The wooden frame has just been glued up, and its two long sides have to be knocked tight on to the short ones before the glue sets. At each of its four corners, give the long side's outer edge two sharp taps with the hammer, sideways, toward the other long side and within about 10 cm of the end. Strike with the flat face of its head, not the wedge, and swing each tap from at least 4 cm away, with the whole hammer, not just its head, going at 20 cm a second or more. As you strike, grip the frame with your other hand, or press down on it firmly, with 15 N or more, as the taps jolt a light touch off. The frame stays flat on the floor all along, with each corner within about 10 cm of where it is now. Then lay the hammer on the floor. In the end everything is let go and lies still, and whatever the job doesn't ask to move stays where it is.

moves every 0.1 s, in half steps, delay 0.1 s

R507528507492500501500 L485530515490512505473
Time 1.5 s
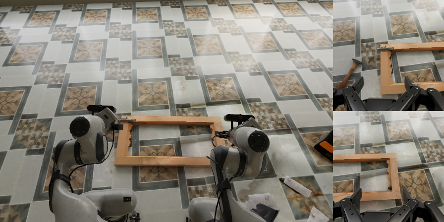C557 R580721360505585552600498493089e554679209 L430724371503587550600500495089e441677220

R511556513484498501500 L471560531481524510473
R520590524474498502500 L449600555471538517476
R529614533468498501500 L434626574464548519487
R536628539464496499500 L424638589463554517500
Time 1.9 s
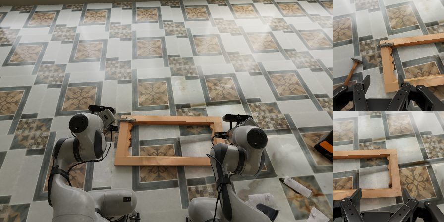C557 R580729361504589546600499492089e555674213 L426733373504590543599504483064e439671226

R538634543462496499500 L414638596463554515500
R540632545462494499500 L402636597471550511500
R540626547460494500500 L390632594478546506500
R543624548460494500500 L381628585486538501500
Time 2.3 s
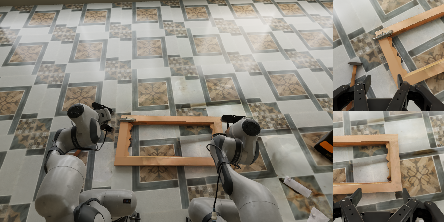C557 R584750365502596529600500493089e558661231 L415753383508596528591504459062e431655252

R545624550460494500500 L376626576493532495500
R545626552460494500500 L373622566501522492500
R545628552460494500500 L369622556505516491500
R543630554462496499500 L363620545509506493500
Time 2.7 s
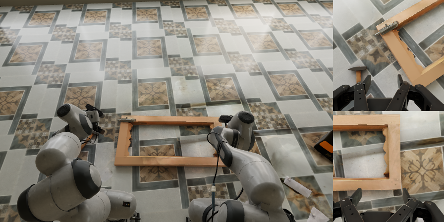C557 R588768369501599510600499496089e562651257 L398772391517595524584499446062e426651280

R541630556462496501500 L361620537512500495500
R539632557462496501500 L356620527514494499500
R539632557462496501500 L353622519516490499500
R537622551464496503500 L365614512514488497500
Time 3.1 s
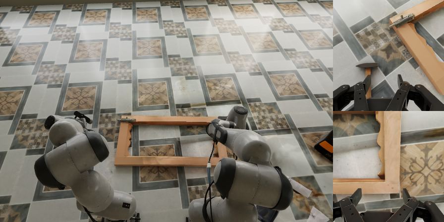C557 R593787374501600492600499497089e563651286 L379789393521592533586498449062e426654304

R532610545466496503500 L378604509514488495500
R523572534474496502500 L419570513510494497500
R512536525484498503500 L456538520506500497500
R504508518492498505500 L484512524
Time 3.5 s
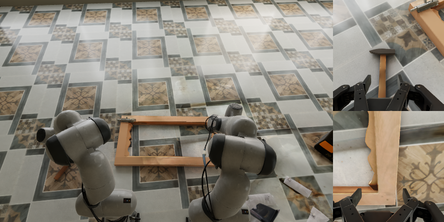C557 R598804378502597478600498499089e564659309 L362803391520590539589500455062e423662323

R497490510496500504500 L496498526
R495482507 L500494522506502497500
R494484503 L501494516
R494486503 L499496510
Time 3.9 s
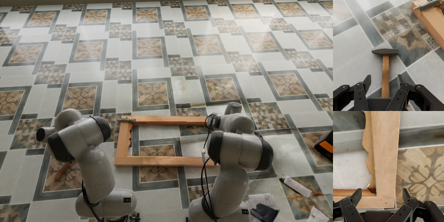C557 R598805380502597476600498499089e564661313 L361804393520590539589500454062e423664325

R496492500 L498500504
R496494498
R498496496
R498498496
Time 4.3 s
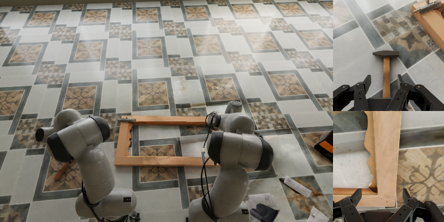C557 R598804381500597475600499499089e564661313 L361804394521589541589500454062e422664325

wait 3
R500502496
R500502496
hold
hold
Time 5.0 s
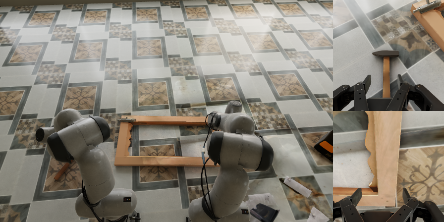C557 R597804380500597475600500499089e564661313 L361804394521589540588500453062e422665326

hold
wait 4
R502530502 L504526500
R504558502 L508552501
R504586502 L508582499
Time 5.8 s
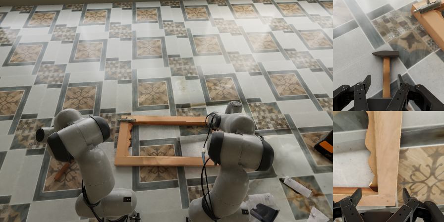C557 R597804380500597475600500499089e564661313 L361805395521589541589500454062e422665327

R506608503 L504602498
R507606505 L494596497
R509594507 L488584499
R509564511 L486554501
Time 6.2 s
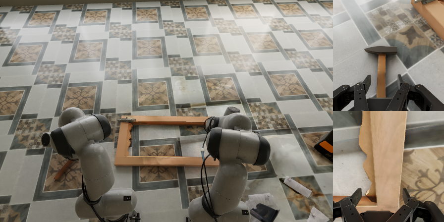C557 R597816379500597476600500498089e565665319 L364817394523588541589499454062e420671333

R509536515 L486528503
R510518519 L488510503
R508510519 L490500503
R508510517 L492498501
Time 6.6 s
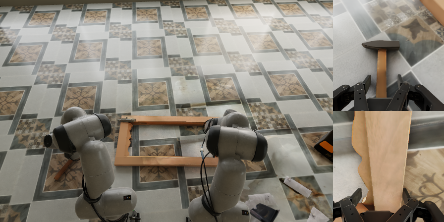C557 R597821378500597475600500499089e565668323 L363822394523589540588499453062e419675337

R507510513 L492500499
R507512509500498500460 L494500499500498502460
R505510508498500500460 L498500498500500502460
R502508504498500500460 L500500500500500502460
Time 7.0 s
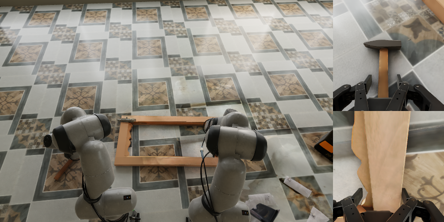C557 R598822380500597476600500499081e565668324 L362822394521589541589500454054e418675337

R500504502500500500460 L504500500500500500460
R498504500500500500460 L506502495498500500462
R498504500500500500460 L505498493498500500472
R498504500500500500460 L505500491498500500478
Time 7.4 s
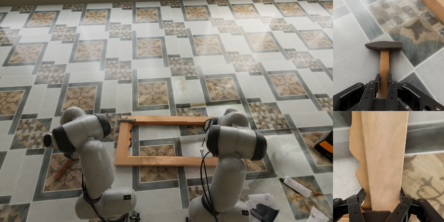C557 R598822380500597475600500499074e565669324 L361821395521589541589501454022e418675337

R498504500 L505500491498500500478
R498504500 L505500491498500500478
R498504500 L505500491
R498504500 L505500491
R498504500 L505500491
R498504500 L505500491
R498504500 L505500491
R498504500 L505500491
R498504500 L505500491
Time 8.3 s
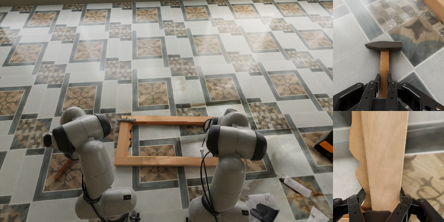C557 R598822380500597475600500499074e565669324 L361821395520589541589501454022e418674336

R498504500 L503500494
R498504500 L504500496
R498504500 L504500498
R498504500
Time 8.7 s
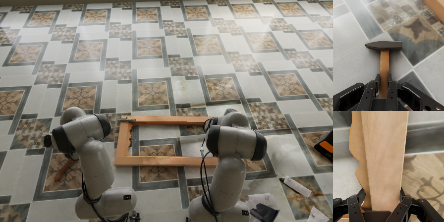C557 R598822380500597475600500499074e565669324 L362821394520589541589501454022e419674336

R498504500
R498504500
R498504500
R498504500
R498504500
R498504500
R498504500 L500472500496500500490
R498506500 L500446500492500503490
R498506500 L504394496482494504490
R498506500 L506344497478488504490
R498506500 L529336485470474497490
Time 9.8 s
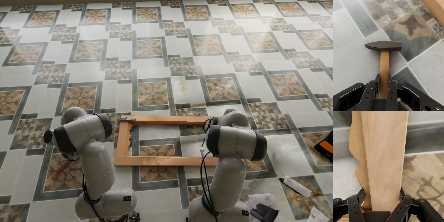C557 R598822380500597475600500499074e565669324 L363817391520593531587497452023e422671333

R498506500 L531366489481472494490
R498506500 L553390467474462484490
R498506500 L569422445464454475490
R498506500 L576434431455446470490
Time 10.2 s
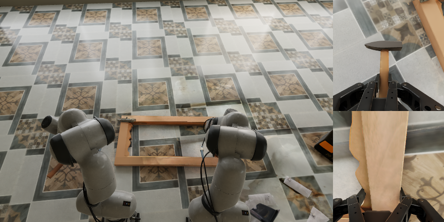C557 R598822380500597475600500499074e565669324 L368800387519597516593488464023e428661321

R498506500 L580440432451442468490
R498506500 L580444432451440468490
R498506500 L580446434449440469490
R498506500 L578446435449440470490
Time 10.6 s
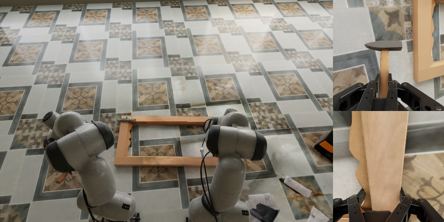C557 R598822380500597475600500499074e565669324 L381796373532595495595468496023e429657314

R498506500 L579446437449440470490
R498506500 L579444439447440471490
R498506500 L579444439447440469490
R498506500 L579444439447440469490
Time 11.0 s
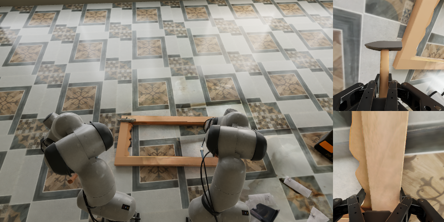C557 R598822380500597475600500499074e565669324 L394792360550584480584459534023e428656313

R498506500 L577446439447440469490
R498506500 L575448441449440469490
R498506500 L577448445449438469490
R498506500 L578450451449436469490
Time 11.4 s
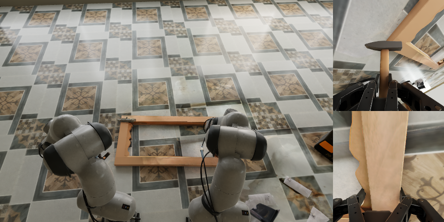C557 R598822380500597475600500499074e565669324 L407787346567568471565464567023e427656312

R498506500 L580458453449434467490
R498506500 L580464455449434467490
R498506500 L577502459451436468490
R498506500 L571536461453438468490
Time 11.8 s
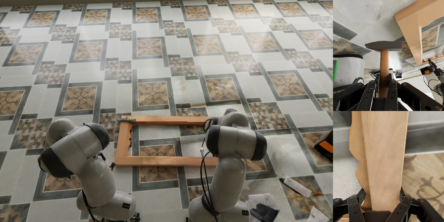C557 R598822380500597475600500499074e565669324 L422784331585547477535483592022e425658314

R498506500 L552572477462450475490
R498506500 L533598489470462481490
R498506500 L511578507483476488490
R498506500 L494552519495486492490
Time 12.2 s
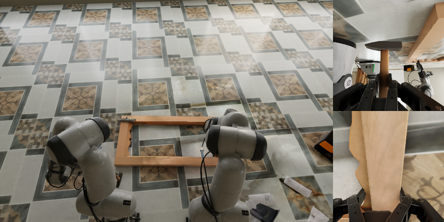C557 R598822380500597475600500499074e565669324 L430793324592536487515499599022e423663324

R498506500 L483524530504492496490
R498506500 L476504540508494497490
R498506500 L476494546512492497490
R498506500 L480492546512492495490
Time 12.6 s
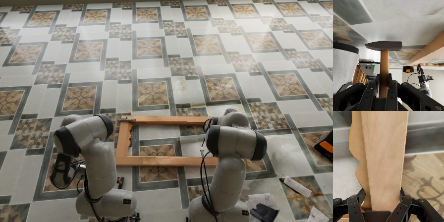C557 R598822380500597475600500499074e565669324 L431799322593534486513503599022e423670333

R498506500 L483494536510494495490
R498506500 L490498519506496497490
R498506500 L497502506
R498506500
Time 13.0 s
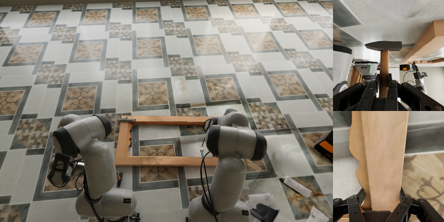C557 R598822380500597475600500499074e565669324 L429798327594533491510499599022e421670333

R498506500 L504502498
R498506500 L504500498
R498506500
R498506500
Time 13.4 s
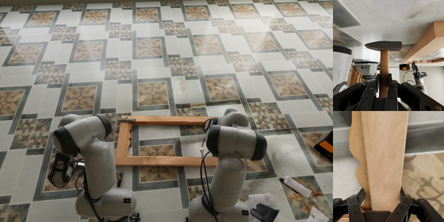C557 R598822380500597475600500499074e565669324 L429798327594533491510498600022e421671334

R498506500
R498506500 L512514607496480500490
R498506500 L522530717494458501490
R498506500 L509502574496488498490
R498506500 L491470374498528498490
R500506498 L481480335500528500490
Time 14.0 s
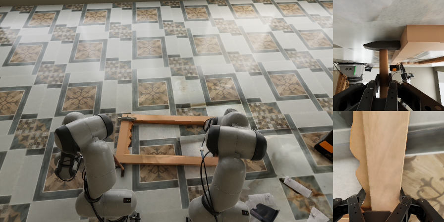C557 R598822380500597476600500499073e565669324 L432800342594533498502499600023e421672335

R500506498 L482498373502514500490
R500506498 L496504456
R500506498 L504502498502500502490
R500506498 L517504643498478504490
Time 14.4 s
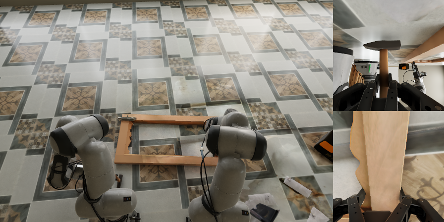C557 R598822380500597476600500499073e565669324 L429799326595531492508499600023e418672334

R500506498 L526506783492452505490
R500506498 L510492606496486502490
R500506498 L489472362500532500490
R499506494 L491430312504534502490
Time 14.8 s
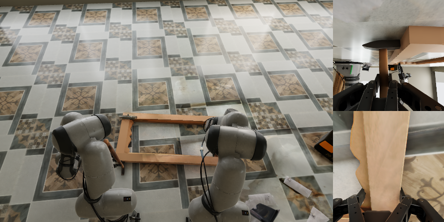C557 R598822381499597476600500497073e565669324 L432801345595532499501500600023e419672334

R499506492 L505392361504518502490
R499506492 L563376468506502503490
R499506492 L609376532506502503490
R499506492 L652402560505504506490
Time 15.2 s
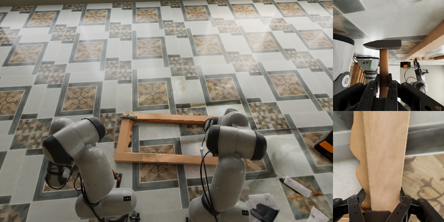C557 R598822381499597476600500497073e565669324 L432790327595530490510500599023e419663322

R499506492 L673430565501504506490
R499506492 L681460568499502506490
R499506492 L681478568497498506490
R499506492 L677490566497498506490
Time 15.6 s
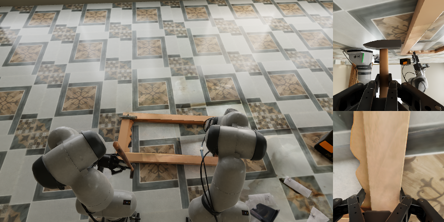C557 R598822381499597476600500497073e565669324 L455779338595530488513499599023e425653302

R499506492 L671496567495498507490
R499506492 L668500563495498507490
R499506492 L666500561493498507490
R499506492 L667502547493498507490
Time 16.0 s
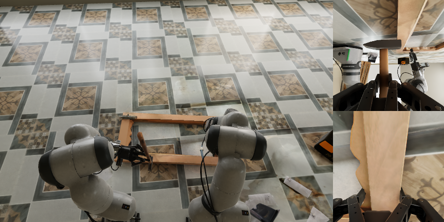C557 R598822381499597476600500497073e565669324 L481778348594530488513499599023e432652300

R499506492 L668504539493500507490
R499506492 L668508519493500507490
R499506492 L669512505493500507490
R499506492 L669516481493498509490
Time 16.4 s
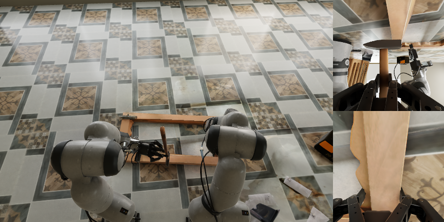C557 R598822381499597476600500497073e565669324 L508776353595530487514500599023e440652302

R499506492 L665516465491498509490
R499506492 L662516449491498509490
R499506492 L659516441493498509490
R499506492 L657518437493498509490
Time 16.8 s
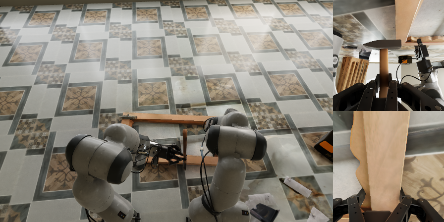C557 R598822381499597476600500497073e565669324 L534776347595529485515502599023e448653302

R499506492 L657518437493498509490
R499506492 L657526437493498509490
R499506492 L659534439493498509490
R499506492 L651562442495498509490
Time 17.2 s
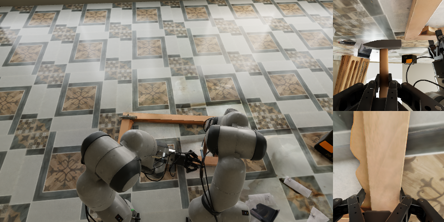C557 R598822381499597476600500497073e565669324 L559777336594529484515504599023e457655301

R499506492 L644588447495498509490
R499506492 L607618464499498510490
R499506492 L577640481499498510490
R499506492 L542616498501498510490
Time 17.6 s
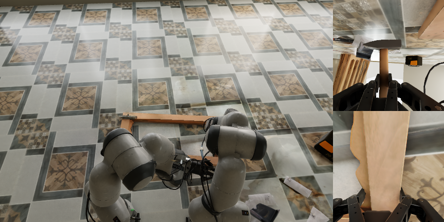C557 R598822381499597476600500497073e565669324 L579784326594528483516507598023e470660306

R499506492 L521580508501496508490
R499506492 L509542509503496506490
R499506492 L505514506
R499506492
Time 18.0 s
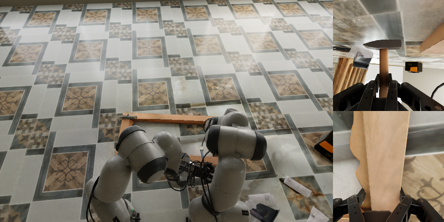C557 R598822381499597476600500497073e565669324 L583796327594530483515508599023e479668312

R499506492
R499506492 L496504496
R499506492 L494504497
R499506492 L495502494
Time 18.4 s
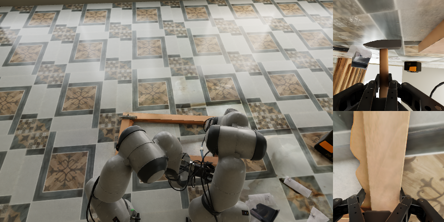C557 R598822381499597476600500497073e565669324 L583797327594531485514507599023e479668312

R499506492 L496500496
R499506492 L496498498
R499506492 L496496500
R499506492 L496496500
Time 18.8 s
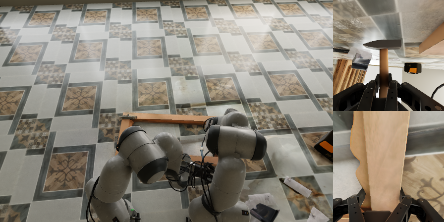C557 R598822381499597476600500497073e565669324 L583797327593532485514507599023e479668312

R499506492 L496498500
R499506492 L496498498
R499506492 L496500498
R499506492
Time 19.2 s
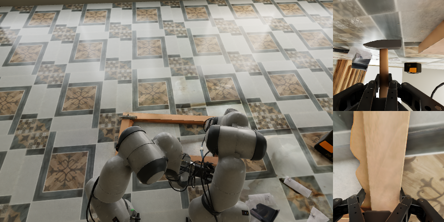C557 R598822381499597476600500497073e565669324 L583797327593532485514507599023e479667311

R499506492
R499506492
R499506492
R499506492
R499506492 L524528632496478502490
R499506492 L546556763492456505490
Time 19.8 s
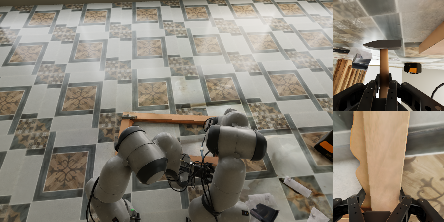C557 R598822381499597476600500497073e565669324 L583797328594533486512507599023e479668312

R499506492 L531510616496484500490
R499506492 L508462413502522498490
R499506484 L494488350502530500477
R498506482 L490508370502526500478
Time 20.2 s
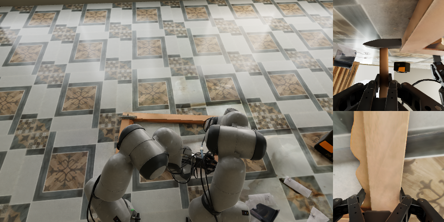C557 R598822382500597477600500498073e565669325 L586796339594532491507508599023e479670315

R498506482 L487520445502514500478
R498506482 L490530505502504500478
R498506482 L509534640500480500490
R498506482 L527540757496458500490
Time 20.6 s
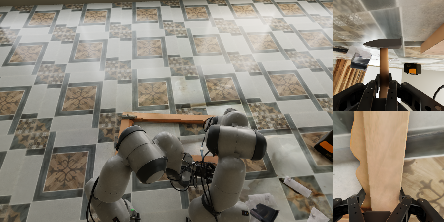C557 R598822382500597477600500498073e565669325 L585796328593533486513508599022e478668312

R498506482 L516512605498486498490
R498506482 L499486404502522496490
R498506476494498501490 L477450356508536503477
R498506476494498501490 L462406391514536505478
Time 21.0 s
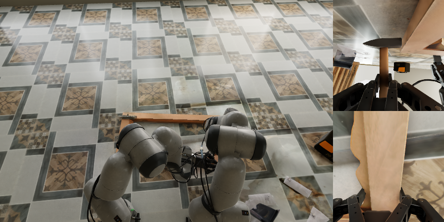C557 R598822383500598478600500498073e565669325 L586796339594532491507508599022e477669315

R498506476494498501490 L421396495531538513478
R498506476494498501490 L386404575546540520478
R498506476494498501490 L358442617555544525490
R498506476494498501490 L345476631557546527490
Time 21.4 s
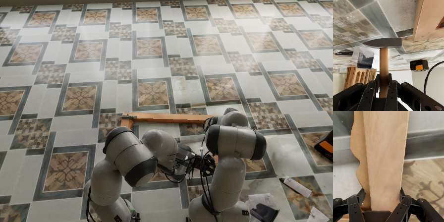C557 R598822383500598478600500498073e565669325 L577784335588541477529492595022e468660307

R498506476494498501490 L345508627559548529490
R498506476494498501490 L352526620557550531490
R498506476494498501490 L360534619559552531490
R498506476494498501490 L367532625561554529490
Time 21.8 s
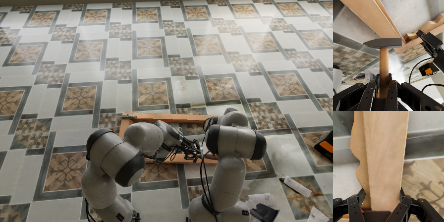C557 R598822383500598478600500498073e565669325 L553783354574561473553471580022e458656305

R498506476494498501490 L369530630563556528490
R498506476494498501490 L368530637563556528490
R498506476494498501490 L366528639563556528490
R498506476494498501490 L366530639563556528490
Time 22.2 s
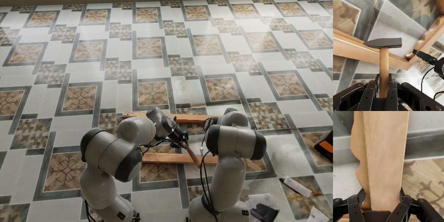C557 R598822383500598478600500498073e565669325 L532786373557579478576459551022e455655307

R498506476494498501490 L364530639561558527490
R498506476494498501490 L362530639557560527490
R498506476494498501490 L360528641551566528490
R498506476494498501490 L359528645547568528490
